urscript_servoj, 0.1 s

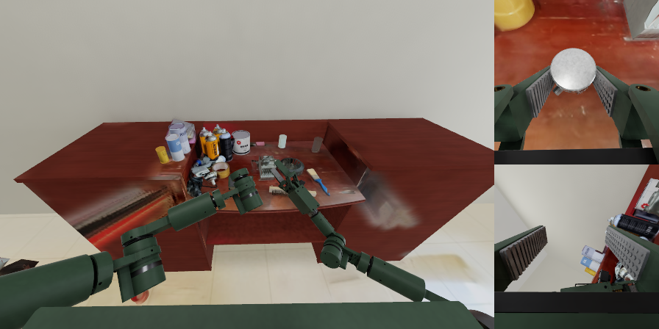R joints 121 -74 28 79 54 35 -128, 638 -111 197, 69 57 44, 51 6 -86, 75. L joints -134 -119 151 -53 9 82 -66, 691 24 19, 62 0 -79, 0 -100 0, 49. Torso joints 147. Base. Camera 104 2 616, 79 0 -61, -1 -100 -1
servoj([2.1124, -1.2988, 0.4850, 1.3799, 0.9448, 0.6176, -2.2344]) # right
rq_move(31) # right
servoj([-2.3399, -2.0800, 2.6296, -0.9257, 0.1491, 1.4276, -1.1483]) # left
rq_move(108) # left
set_torso([0.147])
set_base([0.000, 0.000, 0.0000])

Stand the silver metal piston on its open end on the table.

rq_move(29) # right
servoj([-2.3389, -2.0801, 2.6303, -0.9240, 0.1507, 1.4243, -1.1490]) # left
rq_move(231) # left
set_base([0.000, 0.000, 0.0001])
